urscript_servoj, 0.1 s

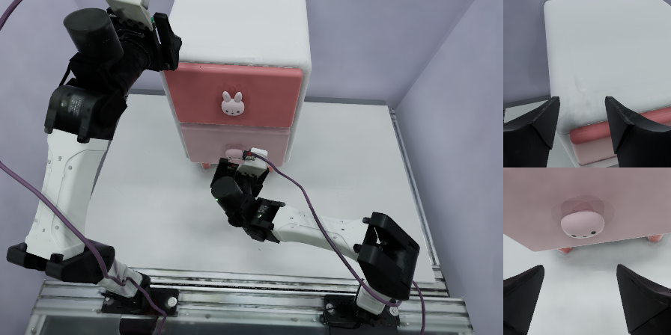R joints 64 101 70 6 56 41, 322 61 200, 96 8 -25, 0 -95 -32, 78. L joints -15 91 125 -36 -2 0, 427 199 535, 97 -23 -3, -23 -97 0, 50. Camera -89 15 894, 52 0 -85, 4 -100 2
servoj([1.1156, 1.7687, 1.2136, 0.1000, 0.9812, 0.7200]) # right
rq_move(34) # right
servoj([-0.2613, 1.5815, 2.1829, -0.6225, -0.0299, 0.0046]) # left
rq_move(113) # left

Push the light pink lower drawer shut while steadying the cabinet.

halt
